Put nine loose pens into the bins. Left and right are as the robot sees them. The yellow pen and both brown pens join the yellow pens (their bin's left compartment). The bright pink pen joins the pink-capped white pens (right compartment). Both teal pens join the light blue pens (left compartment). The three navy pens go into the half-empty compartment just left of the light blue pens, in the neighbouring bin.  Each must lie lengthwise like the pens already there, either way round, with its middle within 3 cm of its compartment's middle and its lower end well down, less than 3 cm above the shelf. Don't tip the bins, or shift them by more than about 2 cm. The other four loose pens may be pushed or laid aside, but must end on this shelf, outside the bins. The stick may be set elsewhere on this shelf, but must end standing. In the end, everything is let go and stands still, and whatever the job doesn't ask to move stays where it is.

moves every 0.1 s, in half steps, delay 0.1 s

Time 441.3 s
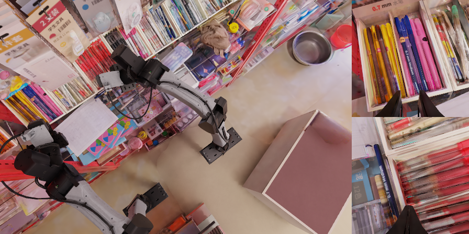C577 R437689329426566508470457585000 L386676285452536580588518544017

R496532485493492490500
R495534486493494490500
R495532486493494490500
R495530486493494490500
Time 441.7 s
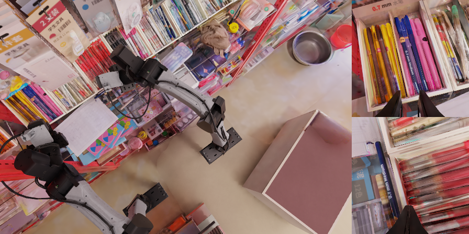C577 R436690329427567507469457585000 L386676285452536580588518544017

R498524486493494492500
R498518486493494492500
R499516484495494494500
R499516484495494494500
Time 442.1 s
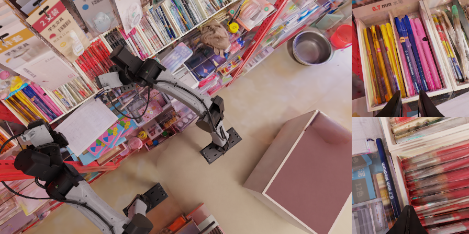C577 R436692329427569506468458585000 L386676285452536580588518544017

R500516487495496494500
R499512492495496496500
R501506496
hold
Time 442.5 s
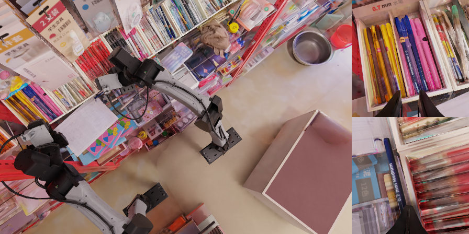C577 R436694328429571503465461585000 L386676285452536580588518544017

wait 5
R499504502
R496510502500502497500
R496510502
R498514503
R496518505
R496520505
R494522505498502496500
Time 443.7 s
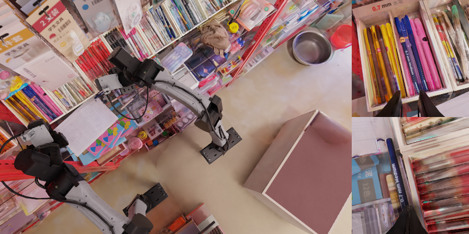C577 R436694327429571502465462585000 L386676285452536580588518544017

R494520505
R494520505
R494518505
R494516505500502497500
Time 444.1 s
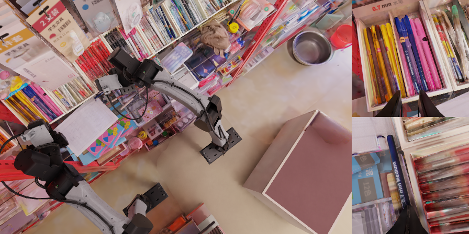C577 R436696327430571502464463586000 L386676285452536580588518544017

R494516505
R494516505
R496512505
R496510505
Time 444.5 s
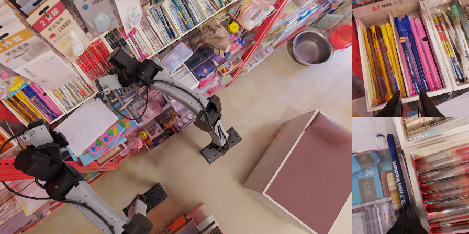C577 R435696328430572502464463586000 L386676285452536580588518544017

R496510505
R498510503
R499510502
R500510503
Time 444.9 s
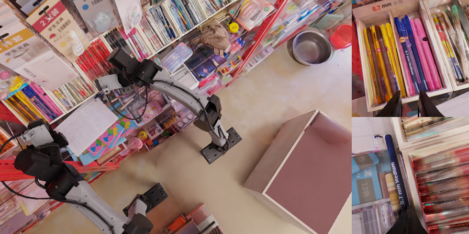C577 R435696328430571502464462586000 L386676285452536580588518544017

R502510501
R502510501
R500500500500500500500
hold
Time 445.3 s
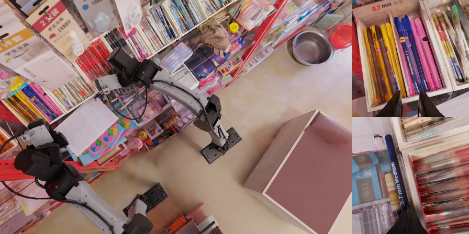C577 R435696328430571502464462585000 L386676285452536580588518544017

hold
hold
R500500500500500500514
R500500500500500500511
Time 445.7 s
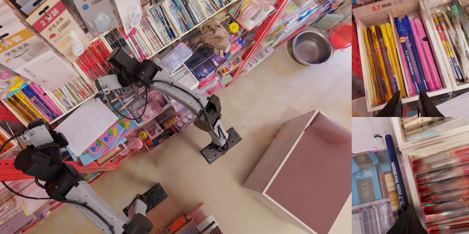C577 R435696328430571502464462585002 L386676285452536580588518544017

R500500500500500500508
R502494501
R503490500
R503490500
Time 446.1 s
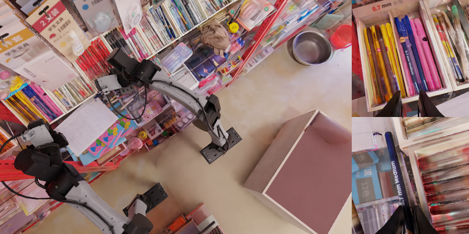C577 R434698328430572502464463586011 L386676285452536580588518544017

R505478496502500504500
R509466494502500507500
R513454492506500509500
R517442491506500512500
R520430487508500513500
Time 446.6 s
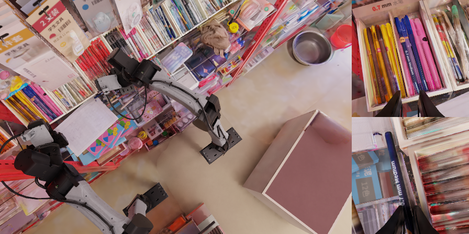C577 R435697328430572502464462586011 L386676285452536580588518544017

R522422487508500516500
R521438489512486514505
R519454492516472512505
R510476490512472507500
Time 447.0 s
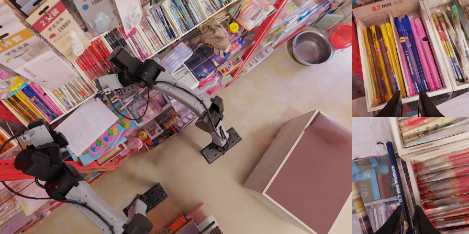C577 R436692327427569502463458583015 L386676285452536580588518544017

R506486495509480504500
R501490496505486504500
R495496496502490504500
R496498499500492503500
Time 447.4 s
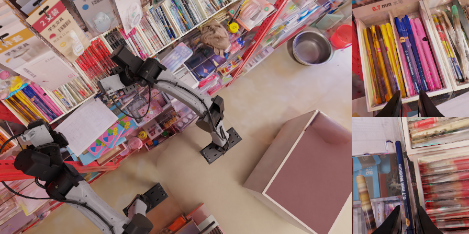C577 R437692326428569499457456579015 L386676285452536580588518544017

R494502501500494503500
R493506502499494502500
R494504501
R494500501
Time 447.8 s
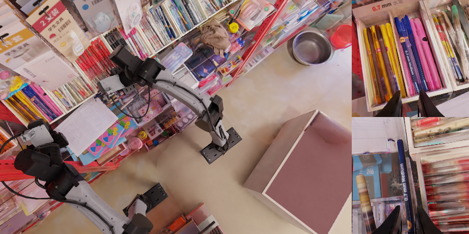C577 R436694326429570498456457579015 L386676285452536580588518544017

R497494500
R497492500502496504500
R497492500502496504500
R497492500502496504500
R497492500
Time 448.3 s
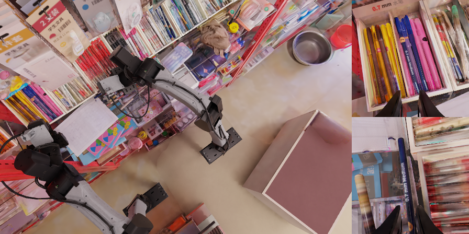C577 R436694326429570498456457579015 L386676285452536580588518544017

R497492500
R499492502
R498494503
R498494503
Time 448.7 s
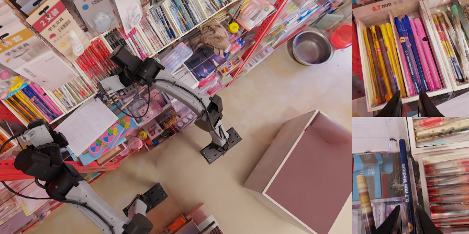C577 R436694326428570497455457578015 L386676285452536580588518544017

R497494500
R497496500
hold
hold
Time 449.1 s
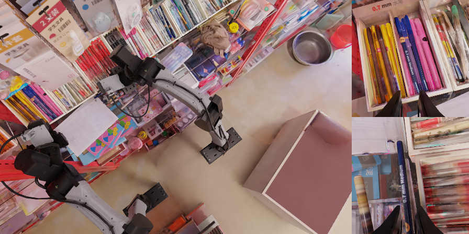C577 R436693327427569497455456578015 L386676285452536580588518544017

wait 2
R498510503498500499500
R494516505497500498500
R492518507
R495520506497500498500
R496516505497500498500
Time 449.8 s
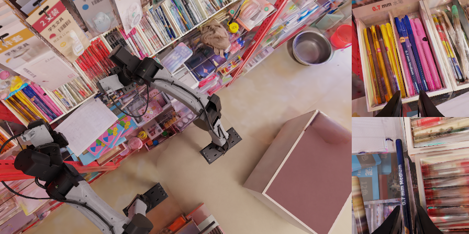C577 R435696327428570497455457578015 L386676285452536580588518544017

R499512504
R498516506498500496500
R498518506
R498516506
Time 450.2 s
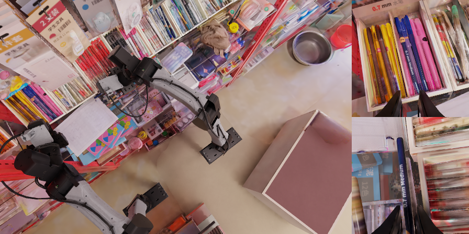C577 R434697327429570495454458578015 L386676285452536580588518544017

R501512506
R502510504
R504510505
R502510504
R502510504
R504510505
R504510505
R502510504
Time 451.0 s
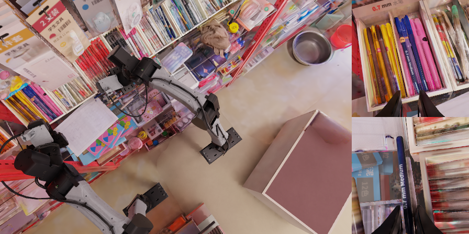C577 R434697327429570495454459579015 L386676285452536580588518544017

R502510504
R503510502
R504508501
R504510501
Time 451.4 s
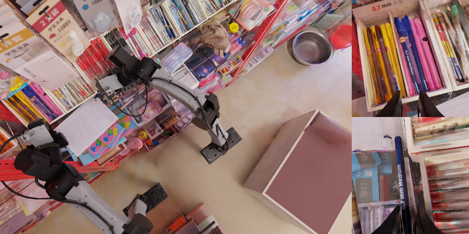C577 R434697328428569495454458578015 L386676285452536580588518544017

R504508501
R504510501
R506508499
R506508499
R506508499498502496484
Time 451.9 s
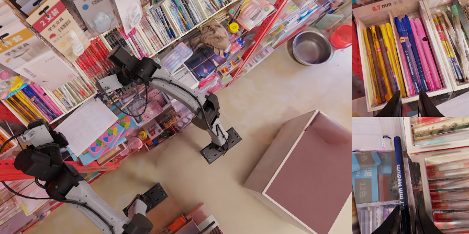C577 R433697328428569495454458578015 L386676285452536580588518544017

R506508499498502496484
R504506498496502495493
R505506496495502496493
R505506496495502496493
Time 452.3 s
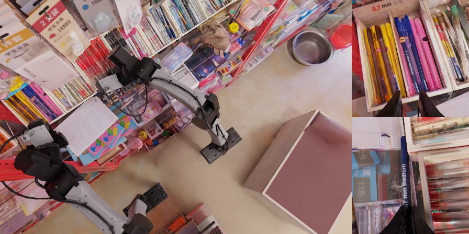C577 R433697328428570496454457578007 L386676285452536580588518544017

R509496494
R510484493497502500494
R513470492500502503494
R514454491502502507494
R517442488503502510494
R518432486505500514494
R515432486505498514494
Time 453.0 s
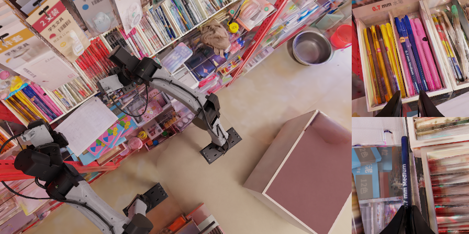C577 R435698328430571497454459579007 L386676285452536580588518544018

R510432487506498515494
R503432490507498518494
R500432490508498519494
R500432490508498519494
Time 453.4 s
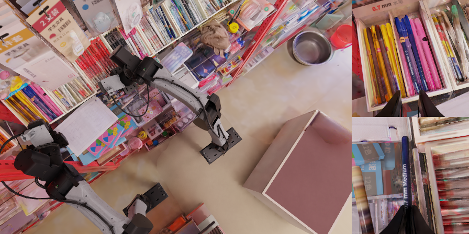C577 R437698328431572497454460579007 L386676285452536580588518544018

R500432490508496519494
R497438490507496518494
R493452492506496515494
R488470496504496511494
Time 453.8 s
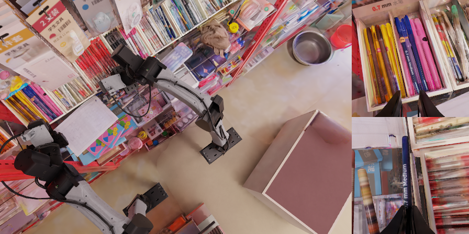C577 R438692327428569499456456578007 L386676285452536580588518544018

R487480498501496508494
R490486497501498506494
R491496498
R496506499
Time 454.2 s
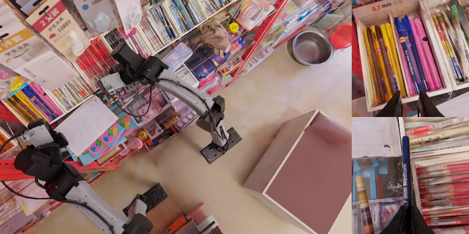C577 R437688327425566499457453577007 L386676285452536580588518544018

R499508502
R499508502
R499508502
R499508502
R499508502
R499508502
R499508502
R499508502
R499508502
R500508500
R500508500
R500504500
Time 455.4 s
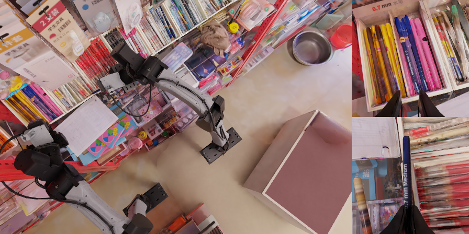C577 R437688327425566499457453577007 L386676285452536580588518544018

R500504500
R510502503498506503494
R519496505497512508494
R536486505494522515494
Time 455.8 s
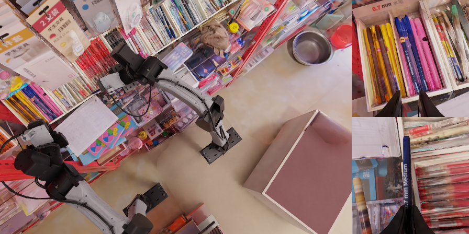C577 R437692327426568498458456579007 L386676285452536580588518544018

R550454508495532526494
R559426518498542536494
R559414525501548541494
R557420528500550543494
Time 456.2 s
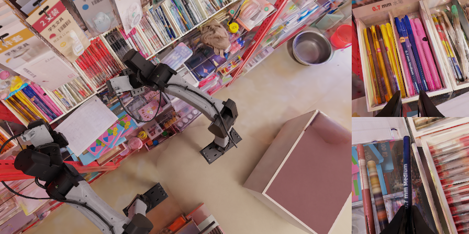C577 R446691326422562506475459588007 L386676285452536580588518544018

R554432528498550539494
R557440534495552539494
R559438538495552539494
R565440544495552539494
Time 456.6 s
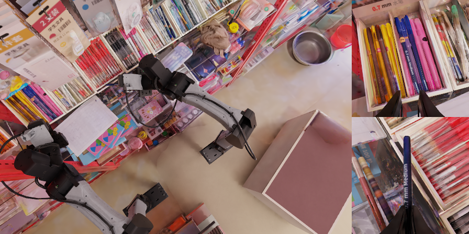C577 R455687328417552522501462592007 L386676285452536580588518544018

R565438550495552539494
R570440560495554539494
R574444568495554536494
R553452553498540529494
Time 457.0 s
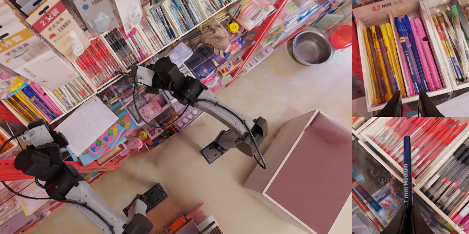C577 R465683336419542540529469591007 L386676285452536580588518544018

R553456556499536527494
R555460560499534527494
R556464558501532526494
R560458560499536527494
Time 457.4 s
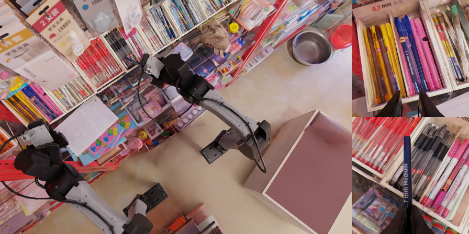C577 R472681345423537552547477585007 L386676285452536580588518544018

R561456559501536528494
R557456554502532527494
R562458557502534527494
R564458561502536527494
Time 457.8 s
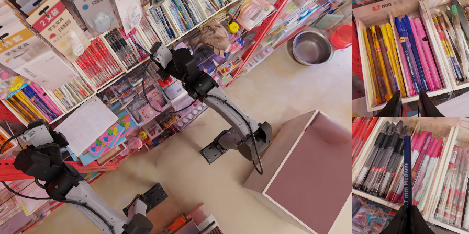C577 R479679354429532562561485578007 L386676285452536580588518544018

R559460555502534524494
R554464564502532524494
R548466572500530523494
R545468582501530521494
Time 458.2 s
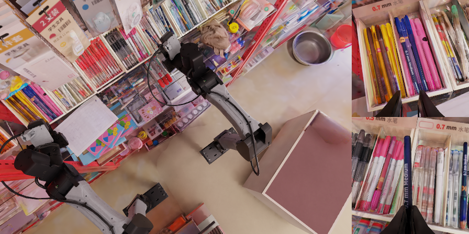C577 R487677363436529571573494568007 L386676285452536580588518544018

R529468590504526518494
R515462592508518516494
R506458595510514513494
R505460566513510510494
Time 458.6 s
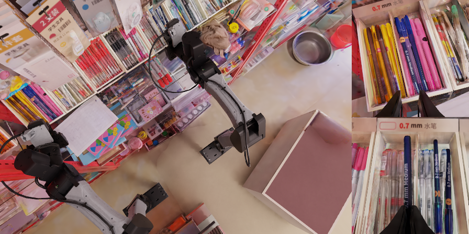C577 R490678378443529577580500560007 L386676285452536580588518544018

R500466556511506508494
R496470548511502506494
R496470552511502506494
R498486539508502503494
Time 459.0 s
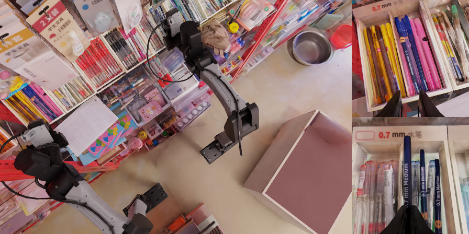C577 R488678387444528578581501559007 L386676285452536580588518544018

R500496520507502500494
R502496511507502500494
R501490508509502502494
R501494508507502500494
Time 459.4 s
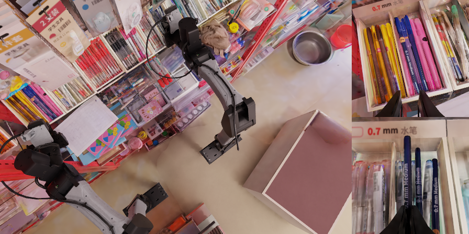C577 R488681389444529577581501559007 L386676285452536580588518544018

R501500508507502500494
R501504508
R501506508506502499494
R502510507
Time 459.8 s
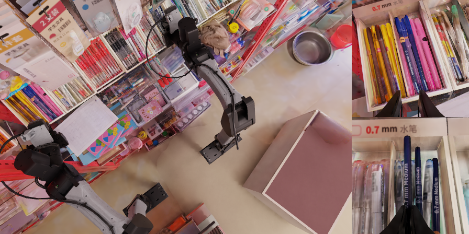C577 R487682390444530577581501559007 L386676285452536580588518544018

R502508507
R504502505
R504498505506502499494
R505496504506502499494
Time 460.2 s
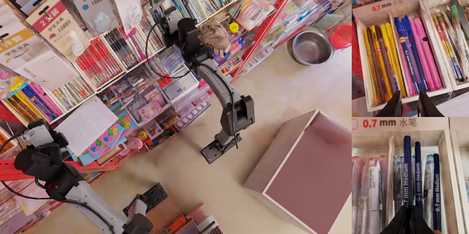C577 R487683390444530577581501559007 L386676285452536580588518544018

R505496504506502499494
R505496504506502499494
R505496504506502499494
R503496502
R503494502
R504494501
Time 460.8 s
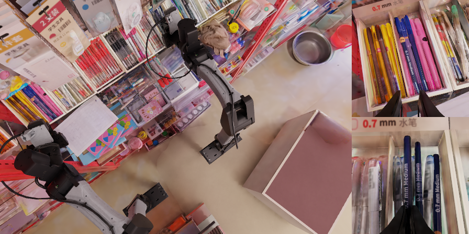C577 R487683390444529577581501559007 L386676285452536580588518544018

R504496501
hold
R503498500
R503496500
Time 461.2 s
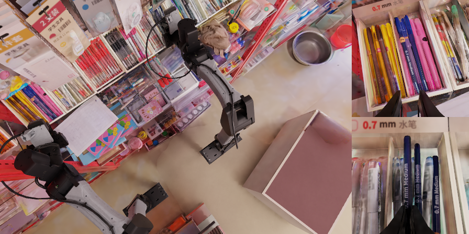C577 R487683390444529578581500558007 L386676285452536580588518544018

R503496500
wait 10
R500498497500500500514
R500498497500500500511
R500498497500500500508
hold
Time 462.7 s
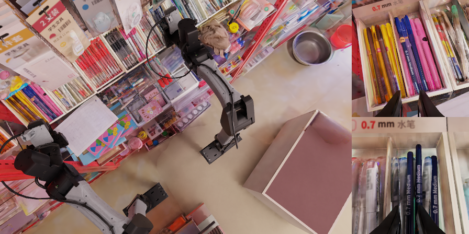C577 R488683391444529578581500558017 L386676285452536580588518544018

hold
hold
R504480491
R508462483
R513456457501492498500
